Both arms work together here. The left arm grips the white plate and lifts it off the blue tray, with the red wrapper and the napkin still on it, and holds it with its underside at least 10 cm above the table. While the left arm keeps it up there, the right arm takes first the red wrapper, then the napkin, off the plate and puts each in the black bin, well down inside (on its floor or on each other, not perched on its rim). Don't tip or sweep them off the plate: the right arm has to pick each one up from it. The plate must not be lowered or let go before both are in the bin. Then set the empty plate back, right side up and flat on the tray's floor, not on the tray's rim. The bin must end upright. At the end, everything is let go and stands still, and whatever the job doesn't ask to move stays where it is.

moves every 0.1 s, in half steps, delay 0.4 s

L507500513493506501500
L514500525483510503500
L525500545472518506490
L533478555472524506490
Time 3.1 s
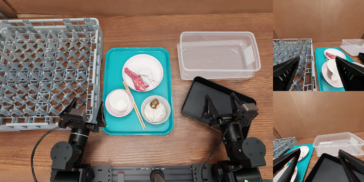C570 R562646301489501599597521511088 L454650299518505598598497482088

L537464562473528507488
L540464565473530507493
L541464566475532508491
L541468566472532508494
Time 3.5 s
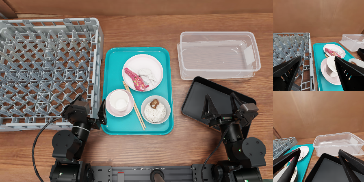C570 R562646301489501599597521511088 L456655303522521595597494478081

L540470568475534508490
L542468571476534507493
L542472574477534506491
L542476576477534506494
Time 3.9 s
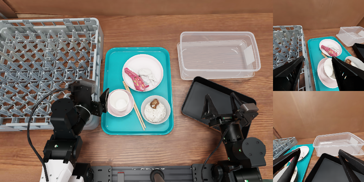C570 R562646301489501599597521511088 L462654313533543584594490467068

L542484579476534504492
L547492581476536504494
L548500582479536504492
L548508582479536504495
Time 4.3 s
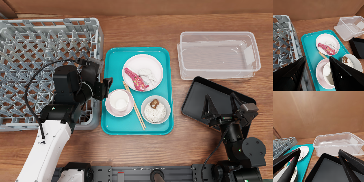C570 R562646301489501599597521511088 L466655324542563565589484458056

L540504562487528501500
L538510564490526501495
L538516564486526500495
L538520566487526499500
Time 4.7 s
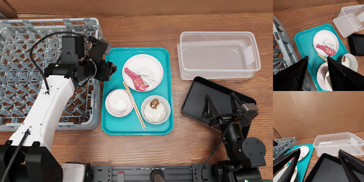C570 R562646301489501599597521511088 L471658336548577543583476451046

L535538561490524499500
L533544555493522499500
L531544551493520499500
L527534538494516497500
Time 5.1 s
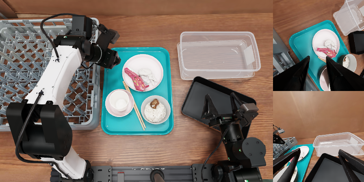C570 R562646301489501599597521511088 L474663345549583526579470446040

L523528528501514496500
L520524523504510496500
L517524520504510496500
L518524521506508494500
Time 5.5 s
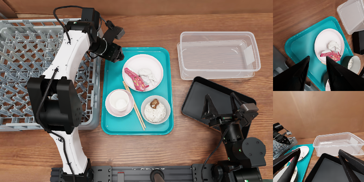C570 R562646301489501599597521511088 L477672353550586514575466444040

L518520521506508494500
L517516517506508494500
L516518516504508496500
L516518518504506496500
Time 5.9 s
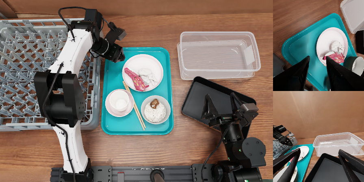C570 R562646301489501599597521511088 L477677355550586511574465443040

L516518518504506496500
L514512517504506496500
L516504516506506494500
L516500516507506496500
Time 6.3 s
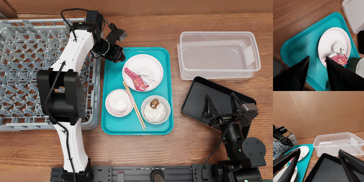C570 R562646301489501599597521511088 L477680356550586511573465442040

L516498516507506496500
L514498514506506494500
L514498514506506494500
L514498514506506494500
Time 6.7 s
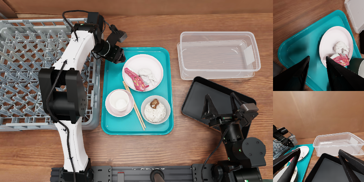C570 R562646301489501599597521511088 L477682356550586510573464442040

L514498514504506496500
L514498514504506496500
L513500507504504496500
L511500503503504497500
L511502503
L510502501
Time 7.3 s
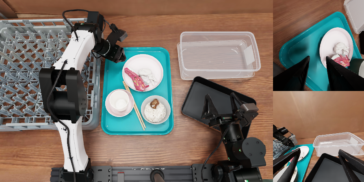C570 R562646301489501599597521511088 L478682357550586511573465441040

L510502501
L510502501
L510502501
L510502501
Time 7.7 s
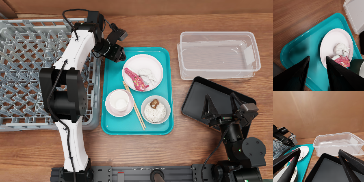C570 R562646301489501599597521511088 L478681358551585512573465441040

L510502501
L508502503
L506500503
L503498503
L501496504
L501496504
L501496504
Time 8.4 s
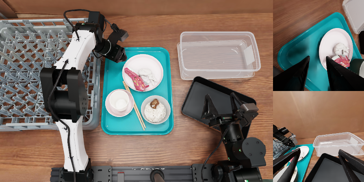C570 R562646301489501599597521511088 L479682357552585511571464440040

L501496504
L501496504
L501500501
L506506497
L506508492
L506514483
L504520476494498500500
L503516477
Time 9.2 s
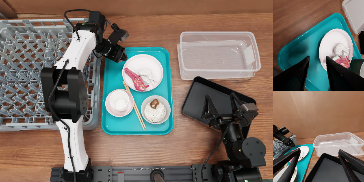C570 R562646301489501599597521511088 L480682358552585512571465439040

L503512477
L503506480
L504502482
L506502483
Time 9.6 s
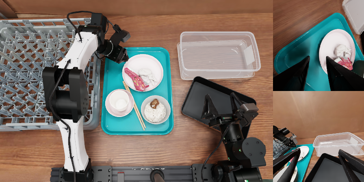C570 R562646301489501599597521511088 L481685358552584512570466438040

L506500486
L503500486
L503502486
L504504487
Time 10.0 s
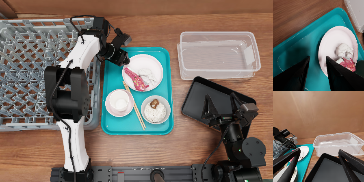C570 R562646301489501599597521511088 L482688357552584511570465437040

L504504487496496501500
L504508487496496501500
L504512490496496501500
L503516489493494501500
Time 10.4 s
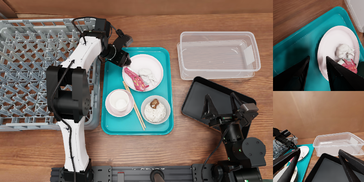C570 R562646301489501599597521511088 L483689356553584512570465437040

L500522486492494503500
L499528487492494503500
L497530486492494503500
L494536483489494503500
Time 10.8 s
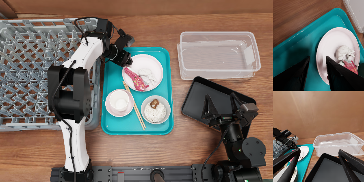C570 R562646301489501599597521511088 L485689357553584513569466436040

L492540480489494503500
L493540482489494503500
L492538480489494503500
L493538482490494504500
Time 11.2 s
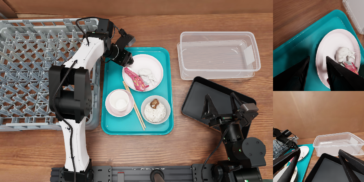C570 R562646301489501599597521511088 L486690358553583514569467436040

L492540480490494504500
L492546477487494504500
L500500500500500500500
L500500500
